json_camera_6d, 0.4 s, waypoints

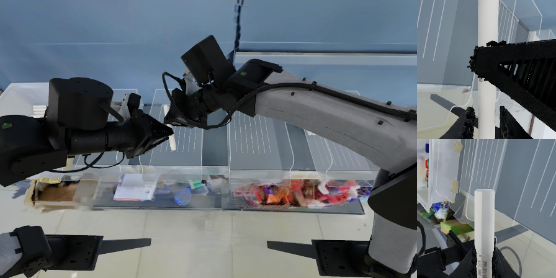R -104 -48 453, -76 26 60, 65 22 73, 12. L -104 -13 425, 65 -7 75, 62 -52 -59, 22. Camera 560, -1 -49 -87
{"right": {"position": [-0.104, -0.048, 0.453], "rotation": [-0.052, -0.940, 0.338, 0.650, 0.225, 0.725], "gripper": 0.012}, "left": {"position": [-0.104, -0.013, 0.425], "rotation": [-0.432, -0.852, 0.297, 0.622, -0.520, -0.586], "gripper": 0.022}}

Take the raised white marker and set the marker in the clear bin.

{"right": {"position": [-0.062, -0.043, 0.455], "rotation": [-0.046, -0.940, 0.338, 0.709, 0.208, 0.674], "gripper": 0.000}, "left": {"position": [-0.150, -0.016, 0.413], "rotation": [-0.499, -0.816, 0.291, 0.623, -0.571, -0.534], "gripper": 0.021}}
